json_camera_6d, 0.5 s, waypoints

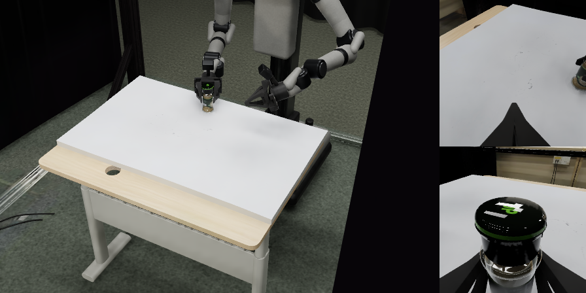R -44 -168 1966, -1 70 -72, -100 -1 0, 41. L 94 -144 1805, -93 32 19, -5 -61 79, 0. Camera 1111, 0 -80 -60
{"right": {"position": [-0.044, -0.168, 1.966], "rotation": [0.006, -0.718, -0.696, -1.000, -0.010, 0.001], "gripper": 0.041}, "left": {"position": [0.094, -0.144, 1.805], "rotation": [-0.371, -0.727, -0.578, -0.047, -0.606, 0.794], "gripper": 0.000}}

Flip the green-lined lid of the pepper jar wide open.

{"right": {"position": [-0.046, -0.176, 1.949], "rotation": [0.007, -0.716, -0.698, -1.000, -0.005, -0.006], "gripper": 0.030}, "left": {"position": [0.072, -0.140, 1.807], "rotation": [-0.365, -0.727, -0.582, -0.056, -0.606, 0.793], "gripper": 0.000}}
